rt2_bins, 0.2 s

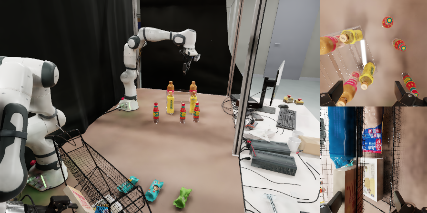R 363 -802 165, 39 64 -66, -32 -58 -75, 88. L 547 465 409, -10 7 -99, -7 -100 -6, 88. Camera 810 -1182 805, -26 88 -39, 96 28 0

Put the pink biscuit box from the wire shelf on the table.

0 126 126 139 127 129 128 87 128 128 128 128 128 128 1
